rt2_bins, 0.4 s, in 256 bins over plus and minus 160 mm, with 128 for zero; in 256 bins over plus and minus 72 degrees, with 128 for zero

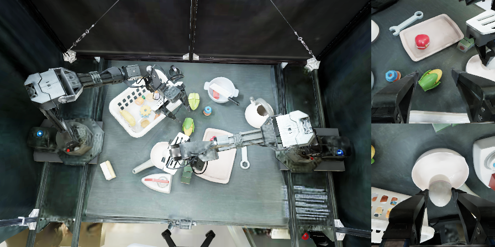R -53 82 87, 11 29 -95, -94 35 0, 34. L 91 28 153, -51 -61 -60, -76 65 -1, 51. Camera -233 18 1056, 30 0 -95, 3 -100 1

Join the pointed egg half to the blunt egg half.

0 127 129 96 127 128 128 176 127 128 128 128 128 128 29
